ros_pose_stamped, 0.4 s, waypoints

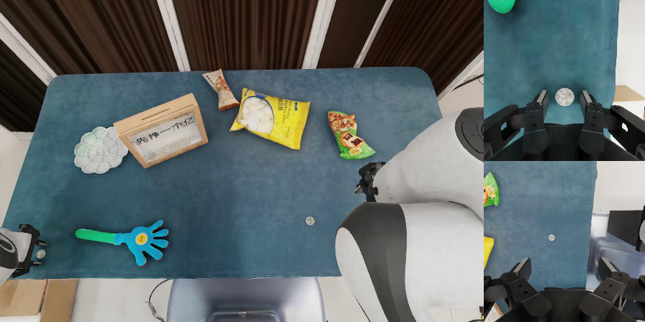R 339 -240 330, 3 -1 -100, -100 -4 -3, 85. L 315 574 18, 1 0 -100, -100 5 -1, 40. Camera 210 -23 892, 39 2 -92, -1 -100 -2
right_pose: {position: {x: 0.3386, y: -0.2404, z: 0.3295}, orientation: {x: -0.721, y: 0.693, z: -0.012, w: 0.007}}
right_gripper: {position: 0.0849}
left_pose: {position: {x: 0.3149, y: 0.5743, z: 0.0180}, orientation: {x: -0.689, y: 0.725, z: -0.003, w: 0.006}}
left_gripper: {position: 0.0400}

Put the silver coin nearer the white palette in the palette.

left_pose: {position: {x: 0.3147, y: 0.5753, z: 0.0168}, orientation: {x: -0.689, y: 0.724, z: -0.003, w: 0.005}}
left_gripper: {position: 0.0001}
